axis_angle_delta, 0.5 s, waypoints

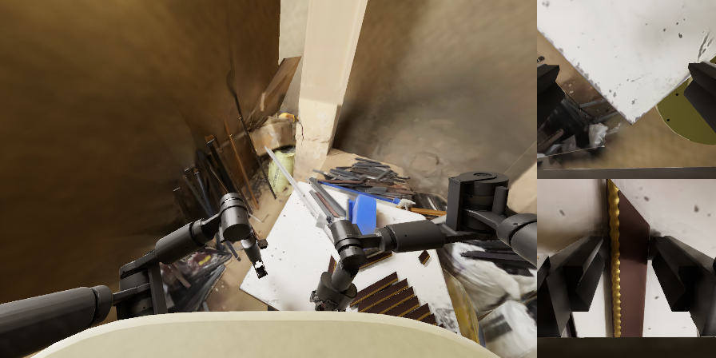R 329 -202 109, -1 0 -100, 44 90 0, 36. L 450 31 194, 6 -16 -98, -92 -39 0, 78. Base. Camera 113 -1 840, 80 -1 -60, -1 -100 1

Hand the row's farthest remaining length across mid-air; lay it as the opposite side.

right position: 0.0 0.0 3.5; rotation: -0.05 -0.19 0.98 0.2; gripper: 3.8
left rotation: 0.46 -0.23 0.86 0.1
base: 0.0 0.0 0.0
